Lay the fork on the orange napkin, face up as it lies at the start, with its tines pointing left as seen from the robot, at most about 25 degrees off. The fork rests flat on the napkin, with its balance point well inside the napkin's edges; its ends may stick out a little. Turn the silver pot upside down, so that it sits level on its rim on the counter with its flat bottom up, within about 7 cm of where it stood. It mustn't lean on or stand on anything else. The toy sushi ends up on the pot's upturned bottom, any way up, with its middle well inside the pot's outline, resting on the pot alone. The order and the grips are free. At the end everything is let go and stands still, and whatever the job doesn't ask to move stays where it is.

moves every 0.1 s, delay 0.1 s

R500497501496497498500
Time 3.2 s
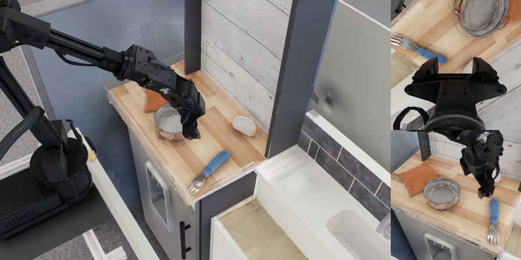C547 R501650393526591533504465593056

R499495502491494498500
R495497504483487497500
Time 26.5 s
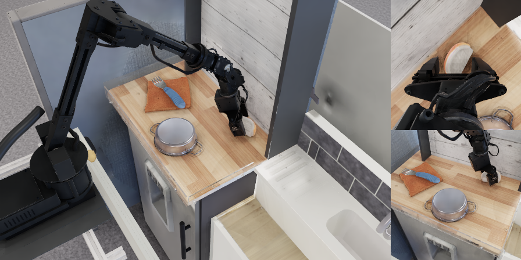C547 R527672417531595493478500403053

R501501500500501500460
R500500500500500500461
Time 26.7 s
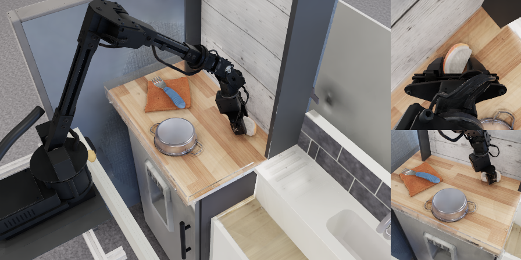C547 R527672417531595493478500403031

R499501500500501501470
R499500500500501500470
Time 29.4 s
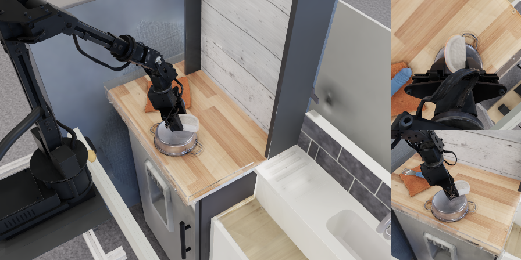C547 R489663408529595491475498403030

R488504501
R492505501
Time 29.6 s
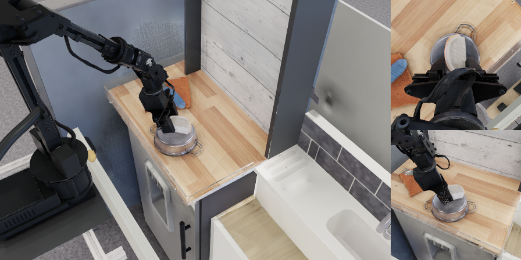C547 R486664408529595491476499403030

R497503501
R499502501
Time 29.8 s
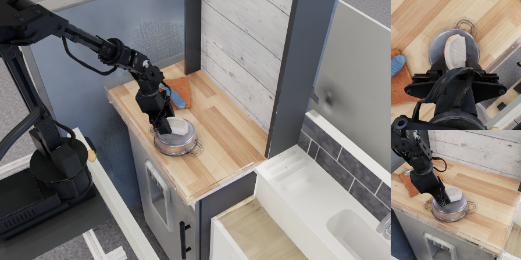C547 R485664408529595491476499403030

hold
hold
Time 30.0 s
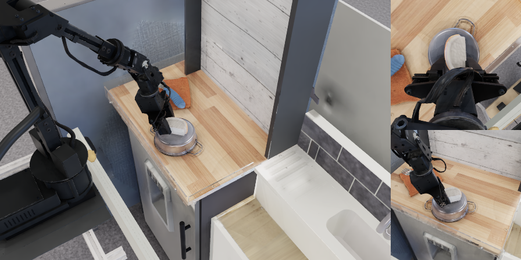C547 R485664408529595492476499403030

hold
hold
hold
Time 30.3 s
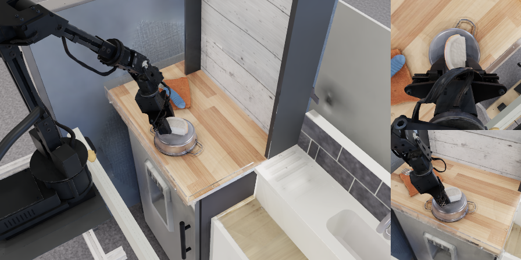C547 R485664408530595492476500403030

hold
R500500500500499500524
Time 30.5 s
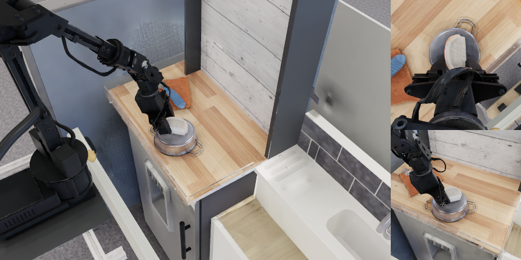C547 R485664408530595492476500403030

R500500500500500500524
R500500501500500500519
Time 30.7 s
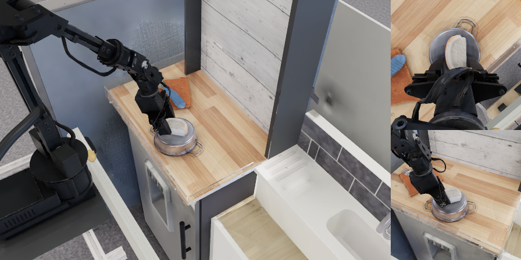C547 R485664408530595492476500403050

hold
hold
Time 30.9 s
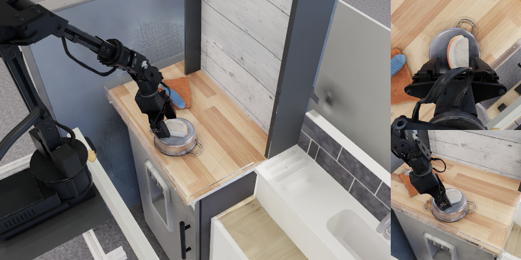C547 R485664408530595492477500403053

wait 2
R499492500
R498485500
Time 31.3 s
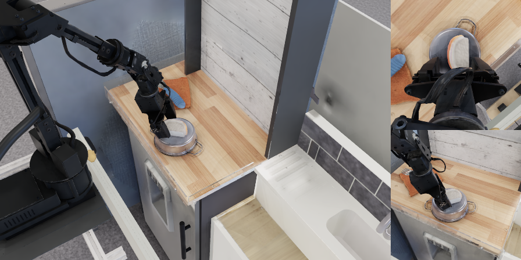C547 R485664408531595493477500403053

R495473499500501501500
R492464499
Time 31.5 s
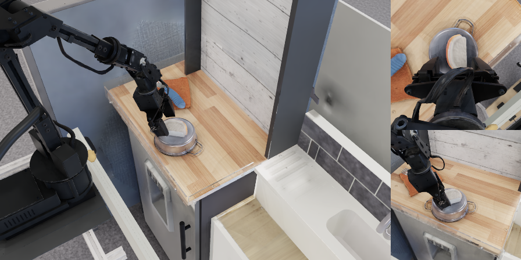C547 R484660407529595491476498403053

R485463496
R479467492501501499500
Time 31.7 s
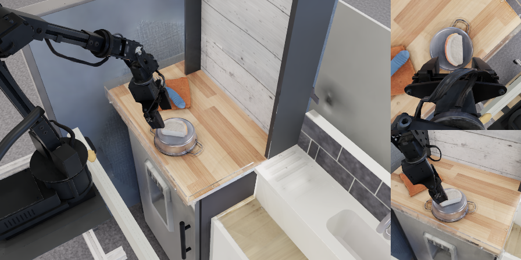C547 R481652406529595491475499403053

R480478491
R484488492
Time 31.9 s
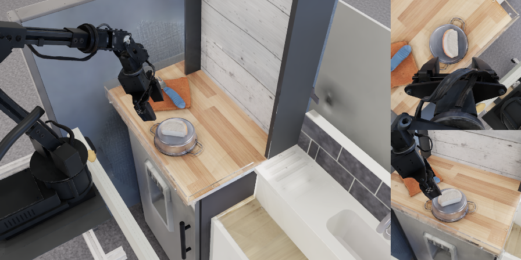C547 R478647405531595492476500403053

R490496494
R495499497
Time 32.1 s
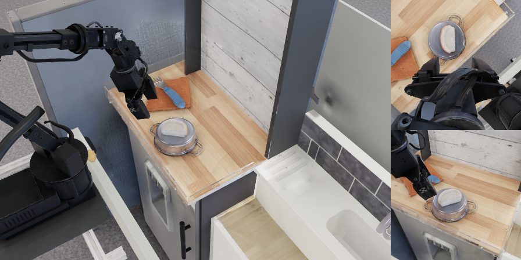C547 R476646404531595493477500403053

R497500498
R497500498
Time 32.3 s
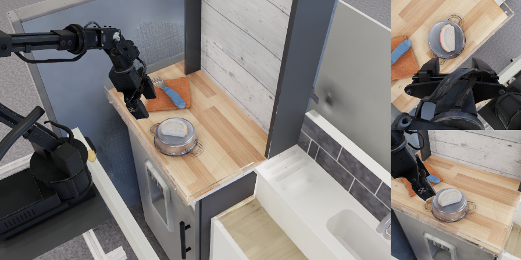C547 R476646404531595493477500403053

R497500498
R498500498
hold
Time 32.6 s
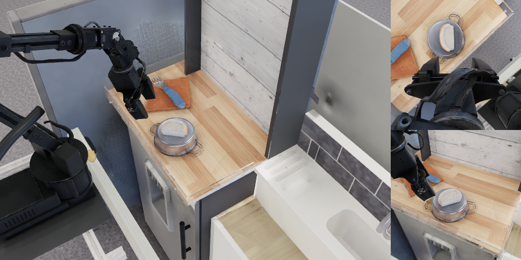C547 R475646404530595492477500403053

hold
hold
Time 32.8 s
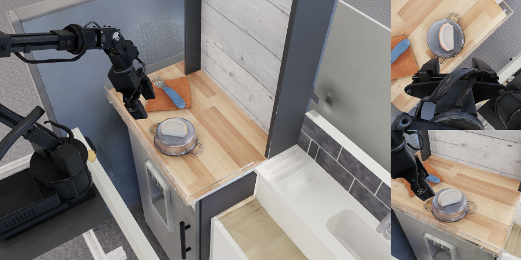C547 R475646404530595492476499403053

hold
hold
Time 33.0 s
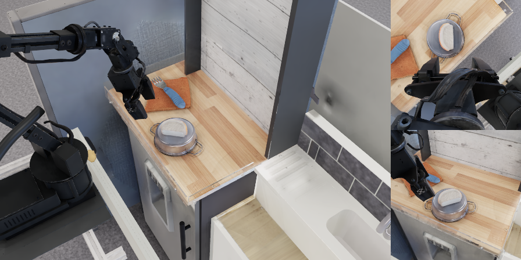C547 R475646404530595492476499403053

hold
hold
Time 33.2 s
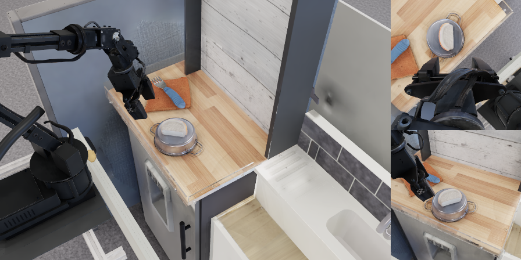C547 R475646404530595492476499403053

hold
hold
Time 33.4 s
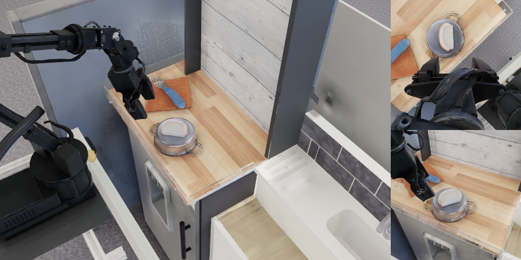C547 R475646404530595492476499403053

hold
hold
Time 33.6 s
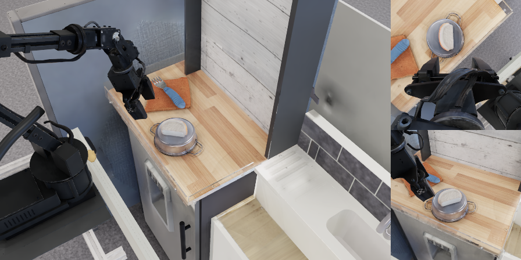C547 R475646404530595492476499403053

hold
hold
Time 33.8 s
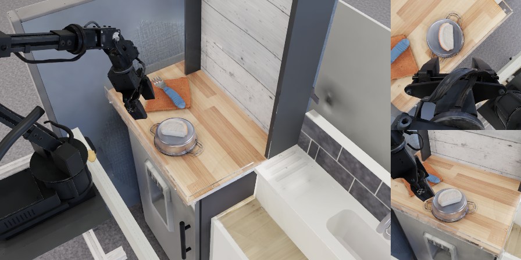C547 R475646404530595492476499403053

hold
hold
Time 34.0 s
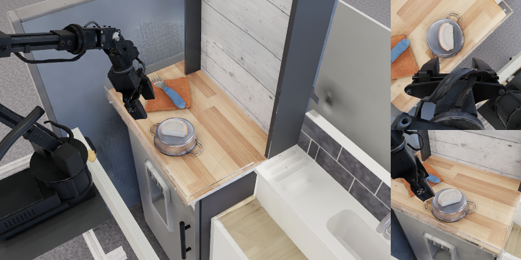C547 R475646404530595492476499403053

done
